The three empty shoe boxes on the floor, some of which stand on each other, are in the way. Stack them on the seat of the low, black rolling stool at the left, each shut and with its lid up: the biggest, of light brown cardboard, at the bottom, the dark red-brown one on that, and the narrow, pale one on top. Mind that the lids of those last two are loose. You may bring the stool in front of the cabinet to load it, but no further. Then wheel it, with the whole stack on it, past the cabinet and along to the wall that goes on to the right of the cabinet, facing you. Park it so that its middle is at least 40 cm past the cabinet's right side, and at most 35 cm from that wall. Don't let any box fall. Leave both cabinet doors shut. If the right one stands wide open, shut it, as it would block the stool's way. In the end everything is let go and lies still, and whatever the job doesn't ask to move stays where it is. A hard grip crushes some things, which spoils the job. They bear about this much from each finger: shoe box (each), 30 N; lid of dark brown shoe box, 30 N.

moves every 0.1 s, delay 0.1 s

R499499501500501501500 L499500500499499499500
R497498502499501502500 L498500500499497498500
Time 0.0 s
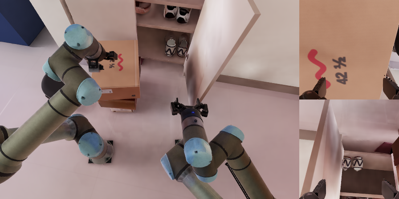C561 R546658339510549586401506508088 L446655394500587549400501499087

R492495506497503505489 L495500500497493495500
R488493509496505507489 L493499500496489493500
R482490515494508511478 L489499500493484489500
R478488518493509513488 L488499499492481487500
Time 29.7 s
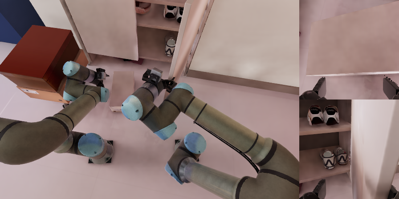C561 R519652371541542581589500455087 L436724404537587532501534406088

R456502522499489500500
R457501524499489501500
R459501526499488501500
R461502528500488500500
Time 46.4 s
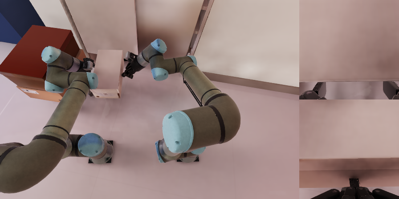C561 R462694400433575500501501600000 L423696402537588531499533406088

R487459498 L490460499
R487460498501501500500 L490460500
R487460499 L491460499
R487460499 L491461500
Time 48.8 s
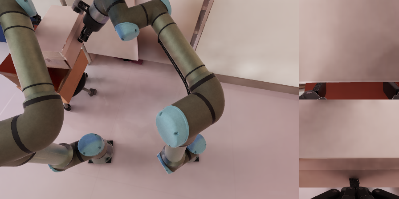C561 R420631400434575506509500600000 L382633405540587528491534406088

R459497503500502500500 L463497506
R458499503500502500500 L463499506500503499500
R459500503500503500500 L463500505
R458501503 L462500506500503500500
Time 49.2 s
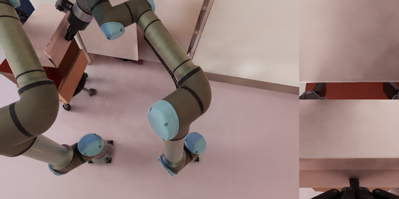C561 R406630401434575508512500599000 L367632407541587527489534407088

R459502503500502500500 L463501505
R458503503 L462503506500502500500
R459504503500502500500 L463505505500502499500
R462506503 L466506505
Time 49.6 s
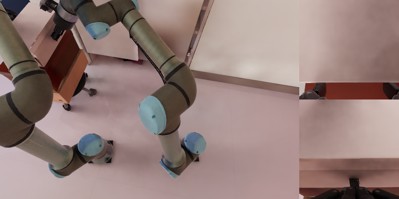C561 R391630402434575509514501599000 L353633409541587526486534407088

R466508503501502500500 L470507505
R474511503 L478509504500501499500
R480512502 L484511503
R490515501 L494514502
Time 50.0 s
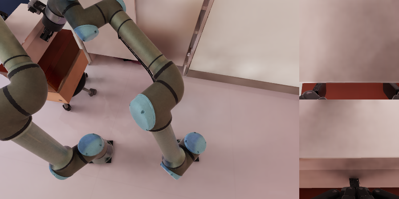C561 R379634403434575511516500599000 L341636411542587525485534407088

R495515501 L499515501
R499514500 L502513500
R499509499 L503508500
R499504499 L503503500
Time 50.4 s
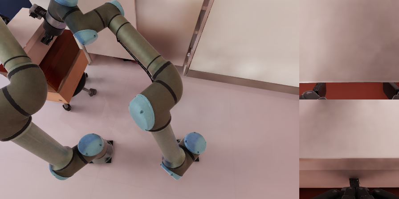C561 R378639404434575511516500599000 L340641411542587525485534407088

L503501500
L503498500
L503499500
L503499500
L503499500
L503498500
L503498500
L503498500
L503499500
L503499500
L503499500
L503499500
R502499499 L500499501
R505499499 L497499501
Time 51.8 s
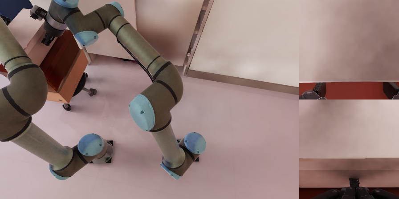C561 R378639404434575511516500599000 L340642411542587525485534407088

R515500497 L489498501
R523500496 L481499500
R537510494500501501514 L477497494
R545518494500501501513 L478495488
